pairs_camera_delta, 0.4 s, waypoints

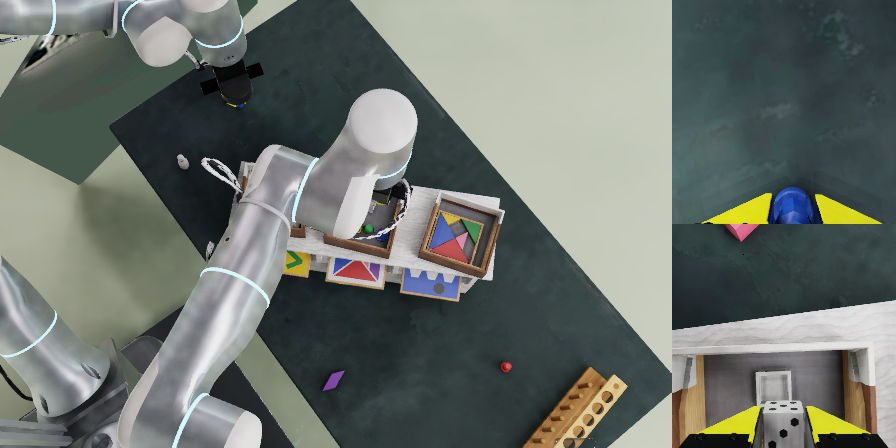R 69 -51 1367, 2 19 98, 96 27 -8, 19. L -225 -288 1654, 4 38 92, -93 35 -10, 16. Camera 1533, 0 -29 -96

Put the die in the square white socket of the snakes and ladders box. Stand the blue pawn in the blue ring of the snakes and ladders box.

R: position x=-8 y=-5 z=-1 rotation rx=+0.0 ry=-0.9 rz=-3.0 grip=-19 | L: grip=-16
